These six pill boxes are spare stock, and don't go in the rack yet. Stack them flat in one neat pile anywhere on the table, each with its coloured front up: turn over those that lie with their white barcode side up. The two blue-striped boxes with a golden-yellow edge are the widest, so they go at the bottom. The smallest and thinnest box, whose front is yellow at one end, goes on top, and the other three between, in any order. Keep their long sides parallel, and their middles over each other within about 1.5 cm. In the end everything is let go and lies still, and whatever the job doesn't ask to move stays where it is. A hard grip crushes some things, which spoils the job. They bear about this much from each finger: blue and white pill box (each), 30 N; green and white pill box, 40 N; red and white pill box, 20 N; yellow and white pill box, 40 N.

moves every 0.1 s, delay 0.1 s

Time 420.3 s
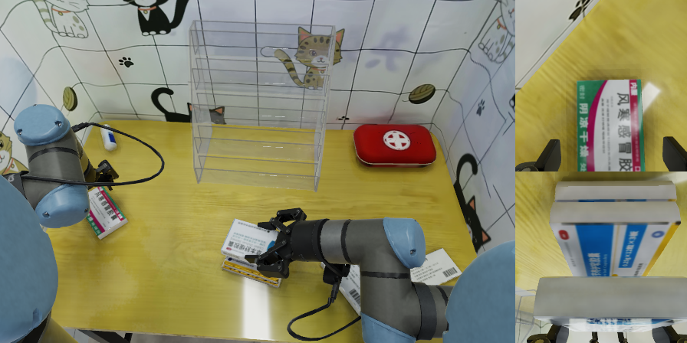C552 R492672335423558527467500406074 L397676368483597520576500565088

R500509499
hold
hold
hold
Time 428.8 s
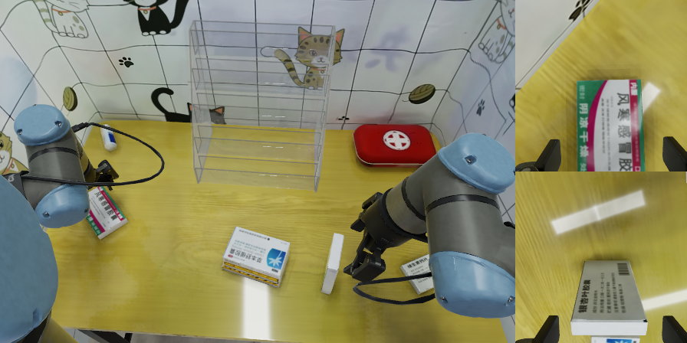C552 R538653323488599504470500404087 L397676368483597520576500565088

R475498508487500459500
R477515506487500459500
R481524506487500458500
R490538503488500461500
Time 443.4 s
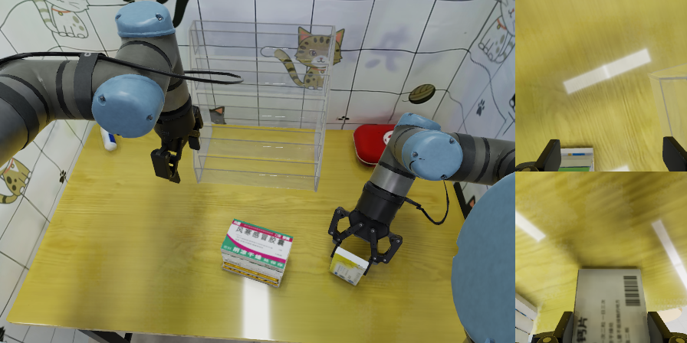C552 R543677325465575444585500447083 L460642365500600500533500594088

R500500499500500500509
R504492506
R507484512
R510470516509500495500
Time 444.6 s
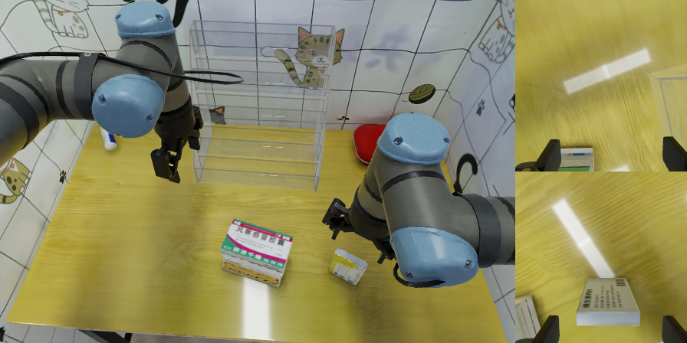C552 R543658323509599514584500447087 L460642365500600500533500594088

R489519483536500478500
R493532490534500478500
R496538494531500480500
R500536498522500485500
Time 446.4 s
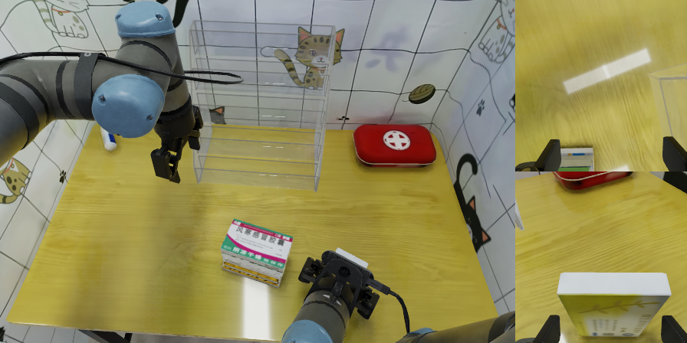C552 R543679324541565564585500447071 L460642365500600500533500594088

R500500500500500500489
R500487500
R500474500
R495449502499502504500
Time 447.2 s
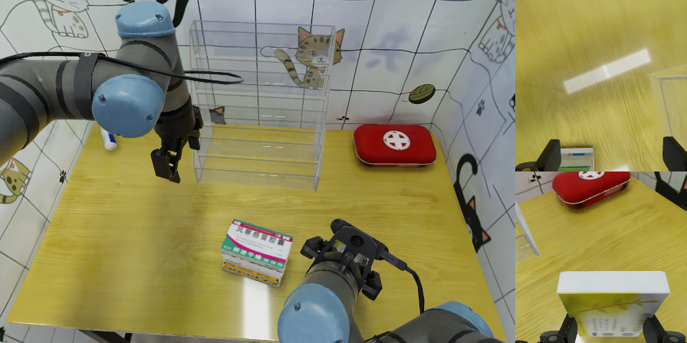C552 R537653325534577555576512436060 L460642365500600500533500594088

R456478508485526542500
R455495509485527544500
R454497510485527544500
R455500510485527544500
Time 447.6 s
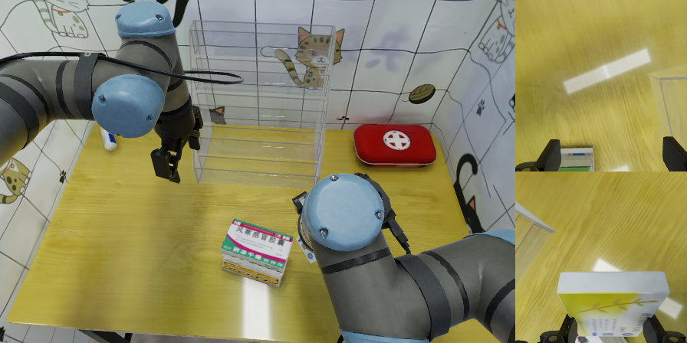C552 R521648328500595532538530413060 L460642365500600500533500594088

R454499511484527544500
R454499510485527544500
R454498511485527544500
R458510510486525541500
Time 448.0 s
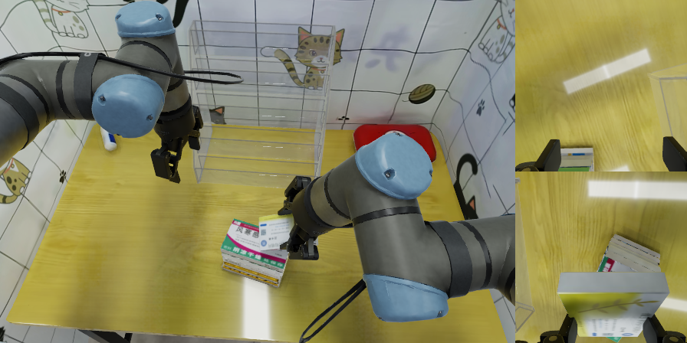C552 R504647332457588522491520402060 L460642365500600500533500594088

R461521510486523539500
R475531505491515525500
R487531503495508513500
R498520501
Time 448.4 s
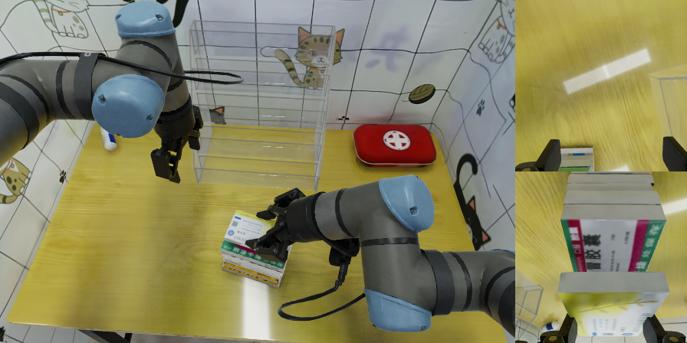C552 R494656334434571523467500406060 L460642365500600500533500594088

R499509500
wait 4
R501503500
R501506500
R501508500
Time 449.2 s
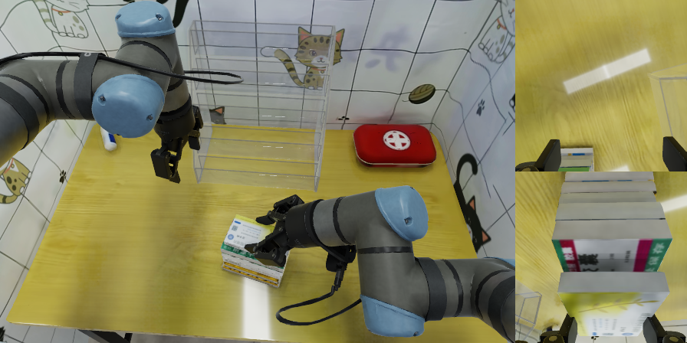C552 R494659334433571523466499406060 L460642365500600500533500594088

R501508500
R501505500500500500528
R500503500500500500528
R500500501500500500527
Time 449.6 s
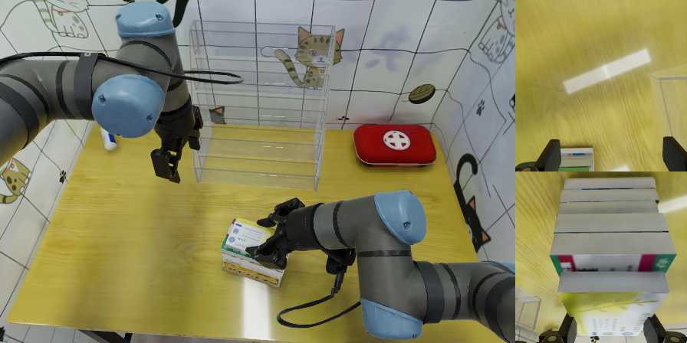C552 R494661334433571523466499406079 L460642365500600500533500594088

R500500501500500500514
R500490500
R500480500
R513470511498500492500
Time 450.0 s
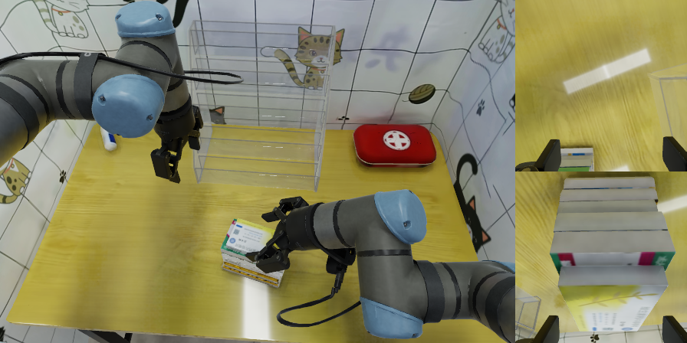C552 R494658334433571523466499406087 L460642365500600500533500594088

R525469521495500484500
R541473534492499475500
R546481536491499472500
R550485540490499470500
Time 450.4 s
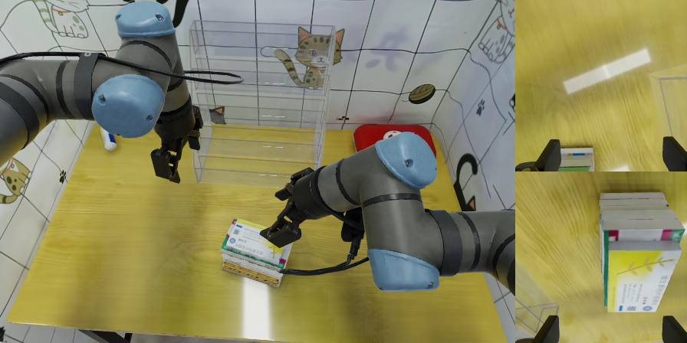C552 R506649344453587516467500406087 L460642365500600500533500594088

R550486540490500470500
R547486538490500472500
R545487536490500473500
R534490527492500480500
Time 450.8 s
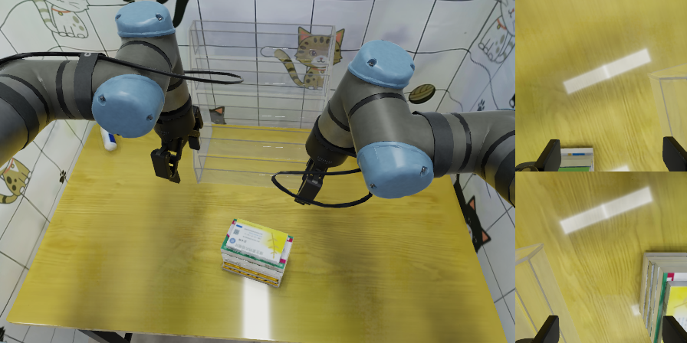C552 R524644357487599504467500406087 L460642365500600500533500594088

R525492520495500485500
R511497508498500493500
R504498504499500497500
hold
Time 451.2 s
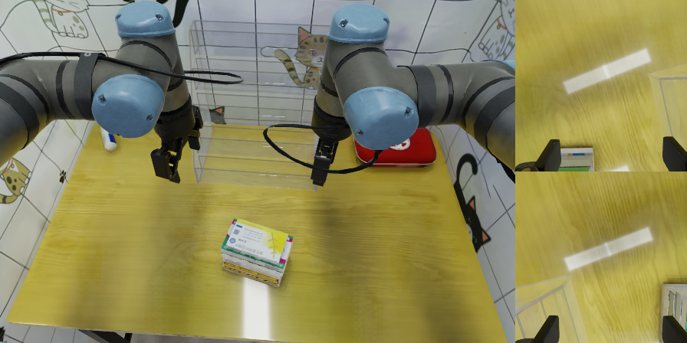C552 R530642362500600500467500406087 L460642365500600500533500594088

hold
hold
hold
hold
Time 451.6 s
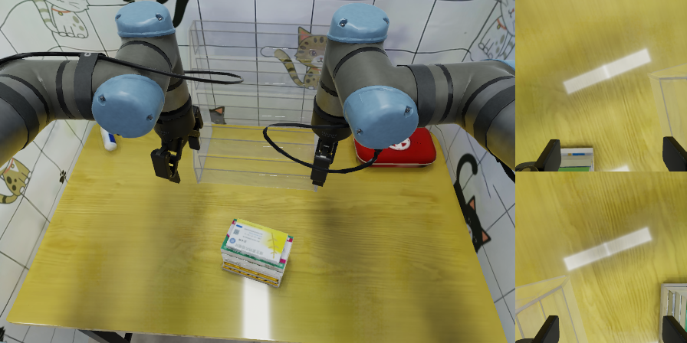C552 R530642362500600500467500406087 L460642365500600500533500594088

hold
hold
hold
hold
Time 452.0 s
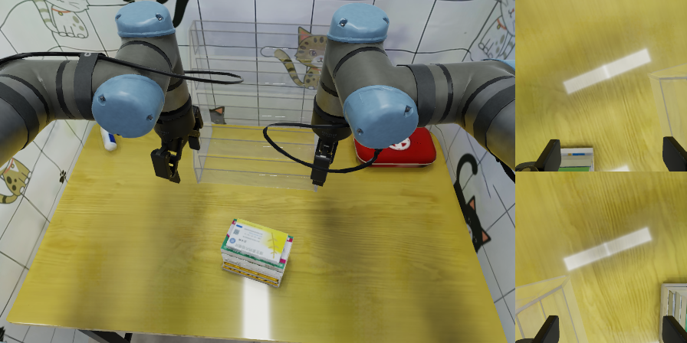C552 R530642362500600500467500406087 L460642365500600500533500594088

hold
hold
hold
hold
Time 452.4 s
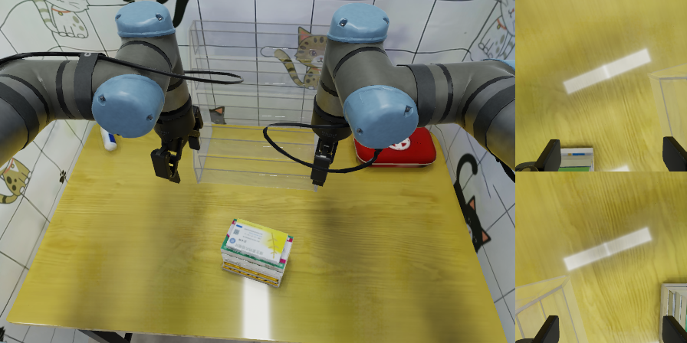C552 R530642362500600500467500406087 L460642365500600500533500594088

hold
hold
hold
hold
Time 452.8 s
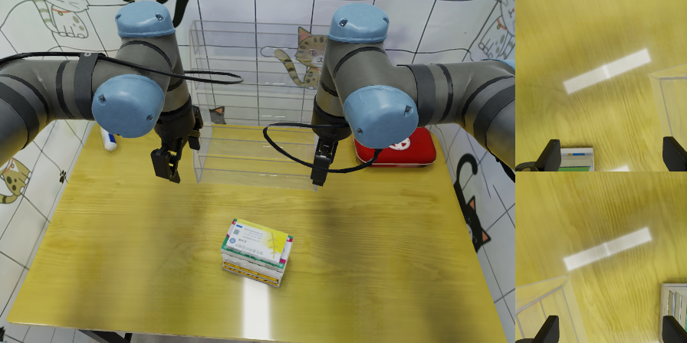C552 R530642362500600500467500406087 L460642365500600500533500594088

done
